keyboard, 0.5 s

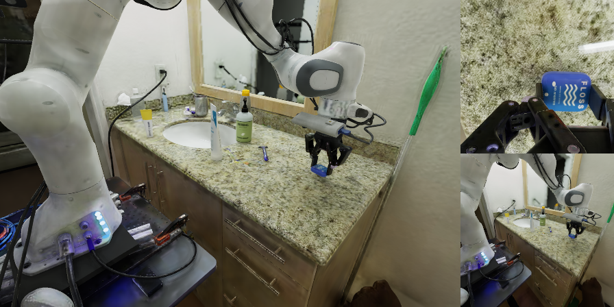R 285 345 606, 0 100 0, -56 0 83, 52. Camera 382, 0 44 90, 100 -1 0

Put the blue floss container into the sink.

> d1 r21 w1 x40
